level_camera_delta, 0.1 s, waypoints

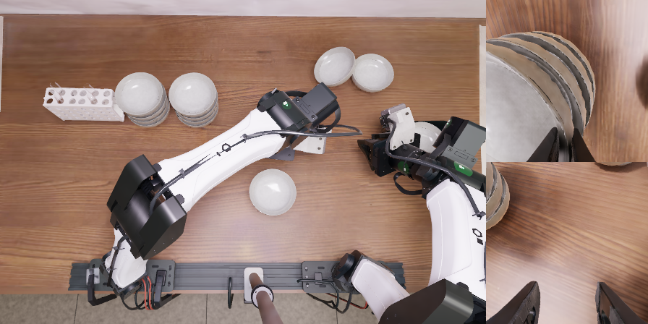R 292 644 238, -34 71 61, 91 10 39, 37. L 84 666 253, 3 96 30, -9 30 -95, 9. Camera 785, 1 96 28, 100 -1 0

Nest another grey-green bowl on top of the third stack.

R500500500499501500501 L499498499499500500491
